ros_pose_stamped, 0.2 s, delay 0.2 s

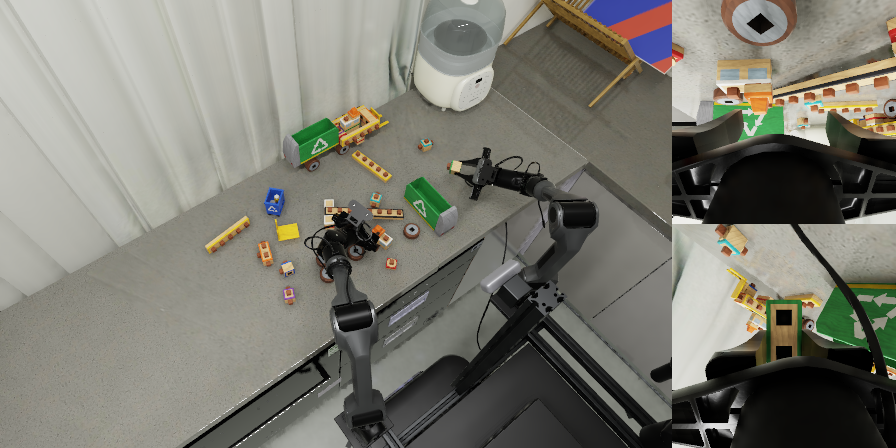R 391 -370 128, 85 36 -40, -52 70 -48, 31. L 418 -12 85, 21 -76 -61, 97 23 5, 83. Camera -135 486 1302, 43 -30 -85, -58 -81 0
right_pose: {position: {x: 0.3915, y: -0.3701, z: 0.1281}, orientation: {x: -0.382, y: 0.743, z: -0.042, w: 0.547}}
right_gripper: {position: 0.0311}
left_pose: {position: {x: 0.4175, y: -0.0117, z: 0.0853}, orientation: {x: 0.565, y: 0.698, z: -0.255, w: 0.359}}
left_gripper: {position: 0.0831}

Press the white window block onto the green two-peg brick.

right_pose: {position: {x: 0.3914, y: -0.3701, z: 0.1280}, orientation: {x: -0.382, y: 0.743, z: -0.042, w: 0.548}}
right_gripper: {position: 0.0000}
left_pose: {position: {x: 0.4096, y: -0.0146, z: 0.0778}, orientation: {x: 0.564, y: 0.700, z: -0.274, w: 0.343}}
left_gripper: {position: 0.0838}
